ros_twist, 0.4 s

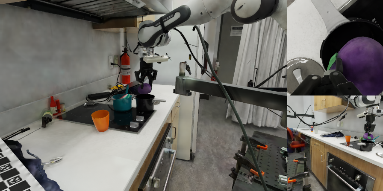R 725 4 146, 0 0 -100, 34 94 0, 52. Camera 152 751 371, 60 -75 -28, -78 -62 0

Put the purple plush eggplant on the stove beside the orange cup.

twist: {linear: {x: -0.004, y: 0.066, z: 0.009}, angular: {x: 0.00, y: 0.00, z: 0.00}}
gripper: {position: 0.012}
